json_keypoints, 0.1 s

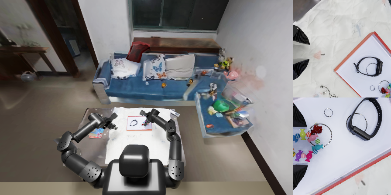R 597 -66 28, 13 27 -95, 91 -42 1, 68. L 489 260 121, 27 -26 -93, -70 -71 0, 26. Camera -102 -52 1259, 67 -2 -74, -1 -100 2
{"right": {"points": [580.6, -98.7, 141.8, 556.9, -47.2, 27.2, 636.5, -84.5, 27.8]}, "left": {"points": [456.3, 291.6, 232.5, 472.4, 243.6, 121.4, 504.7, 276.3, 121.4]}}

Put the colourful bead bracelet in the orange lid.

{"right": {"points": [581.0, -98.7, 144.7, 557.1, -46.5, 30.4, 637.1, -84.2, 30.7]}, "left": {"points": [456.3, 291.6, 232.4, 472.0, 243.2, 121.2, 505.1, 276.7, 121.3]}}
